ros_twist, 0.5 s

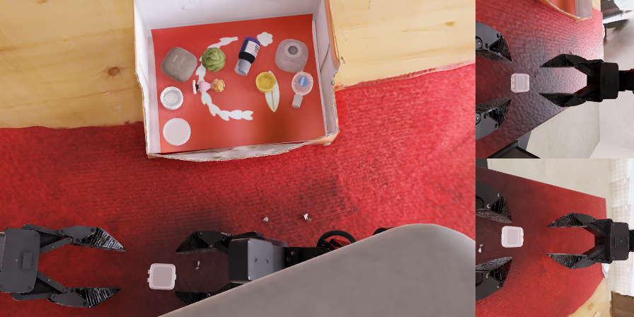R 217 95 44, 11 80 -59, 99 -13 0, 50. L 230 184 49, -13 -86 -50, -99 15 0, 50. Camera 152 21 907, 25 -3 -97, -11 -99 0

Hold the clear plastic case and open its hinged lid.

right_twist: {linear: {x: -0.009, y: -0.015, z: 0.000}, angular: {x: 0.00, y: 0.00, z: 0.00}}
right_gripper: {position: 0.049}
left_twist: {linear: {x: -0.010, y: -0.015, z: 0.001}, angular: {x: 0.00, y: 0.00, z: 0.02}}
left_gripper: {position: 0.049}
